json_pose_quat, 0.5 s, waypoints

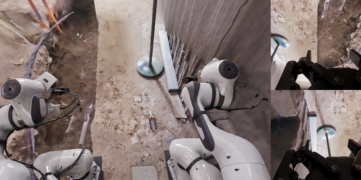R 350 -365 678, 47 -1 -88, 2 100 0, 88. L 347 364 679, 48 -1 -88, -2 100 -2, 88. Camera -132 -28 1419, 53 -2 -85, -8 -100 -3
{"right": {"position": [0.350, -0.365, 0.678], "rotation": [0.240, 0.011, 0.971, -0.003], "gripper": 0.088}, "left": {"position": [0.347, 0.364, 0.679], "rotation": [0.247, -0.012, 0.969, -0.007], "gripper": 0.088}}

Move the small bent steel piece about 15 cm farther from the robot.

{"right": {"position": [0.380, -0.345, 0.655], "rotation": [0.224, -0.003, 0.975, 0.005]}}
